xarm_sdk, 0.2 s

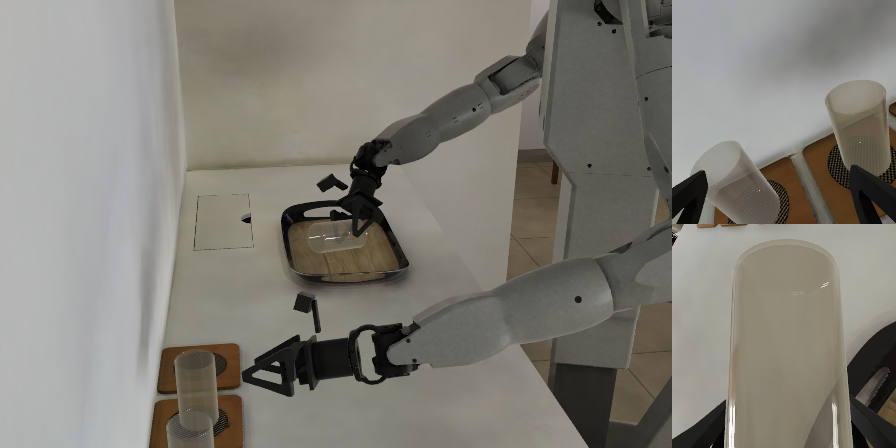R 524 -51 132, 14 79 -59, 65 -53 -55, 65. L 563 557 166, 98 13 -18, 6 -92 -38, 89. Base. Camera 267 1529 813, 16 -91 -38, -98 -18 0
right.set_servo_cartesian([524.5, -51.2, 132.0, -137.1, -36.2, 22.0])
right.set_gripper_position(612)
left.set_servo_cartesian([562.9, 557.3, 165.8, -115.0, -65.5, -59.4])
left.set_gripper_position(839)
base.move(0.0, 0.0, 0.0)

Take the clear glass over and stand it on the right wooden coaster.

right.set_servo_cartesian([523.0, -29.9, 142.4, -131.3, -34.8, 18.3])
right.set_gripper_position(468)
left.set_servo_cartesian([558.1, 538.3, 175.4, -103.5, -61.1, -73.4])
left.set_gripper_position(850)
